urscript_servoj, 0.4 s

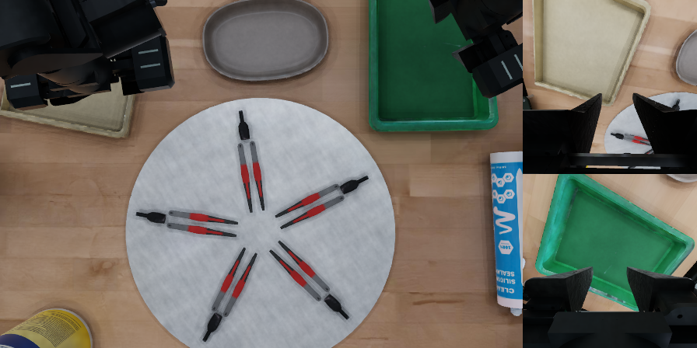R joints -41 93 68 -66 0 112, 186 -250 97, -1 0 -100, 89 45 -1, 44. L joints 26 97 72 -65 -2 -74, 126 189 92, 1 2 -100, 15 -99 -2, 45. Camera -2 -15 704, 2 1 -100, -1 -100 -1
servoj([-0.7148, 1.6185, 1.1948, -1.1462, 0.0026, 1.9503]) # right
rq_move(113) # right
servoj([0.4454, 1.6960, 1.2590, -1.1350, -0.0297, -1.2982]) # left
rq_move(113) # left

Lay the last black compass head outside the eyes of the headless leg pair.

rq_move(110) # right
servoj([0.5055, 1.6224, 1.1979, -1.1416, -0.0070, -1.2432]) # left
rq_move(111) # left
